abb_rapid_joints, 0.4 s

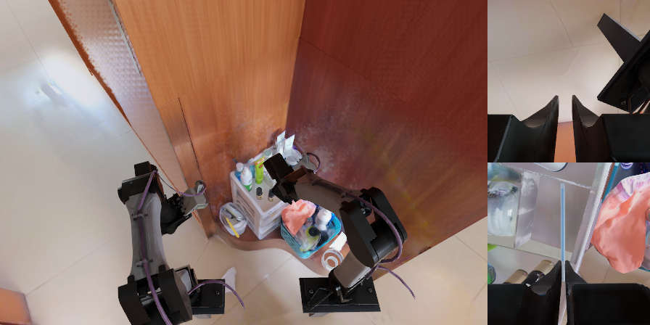R joints 31 94 56 -30 24 69, 316 -82 288, 50 -17 -85, -61 -76 -21, 3. L joints 18 66 59 -82 15 80, 158 271 382, 10 -23 -97, -89 -46 2, 13. Camera -146 43 1160, 57 1 -82, -1 -100 -2
T_ROB_R: MoveAbsJ [31.3,93.7,55.9,-30.3,24.1,68.7], vmax, fine, tool0;
T_ROB_R: g_MoveTo 3.2;
T_ROB_L: MoveAbsJ [17.7,66.1,59.3,-81.9,14.6,80.4], vmax, fine, tool0;
T_ROB_L: g_MoveTo 13.2;

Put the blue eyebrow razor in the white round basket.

T_ROB_R: MoveAbsJ [33.2,84.7,56.7,-35.7,26.1,67.2], vmax, fine, tool0;
T_ROB_R: g_MoveTo 0.0;
T_ROB_L: g_MoveTo 12.3;
